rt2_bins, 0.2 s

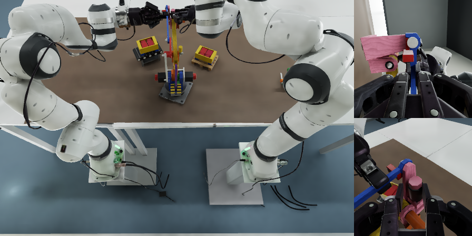R 548 35 333, 57 72 -40, 76 -65 -7, 31. L 521 76 345, 4 -100 3, -7 2 100, 10. Camera -294 6 982, 42 2 -91, 1 -100 -2

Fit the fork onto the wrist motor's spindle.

0 117 110 133 132 137 125 163 128 128 128 128 128 128 255
